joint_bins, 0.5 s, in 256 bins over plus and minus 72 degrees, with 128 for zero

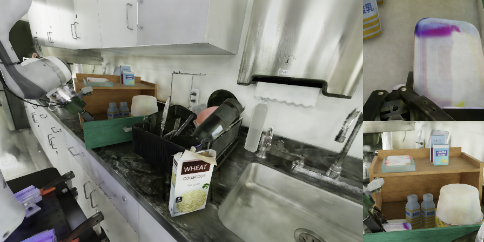R joints 7 -4 37 -155 -67 142 -66, 365 214 62, 55 -32 -78, -27 -94 19, 82. Camera 91 -488 352, 75 58 -32, 63 -77 9

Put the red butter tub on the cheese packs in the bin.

151 101 109 141 169 103 80 120
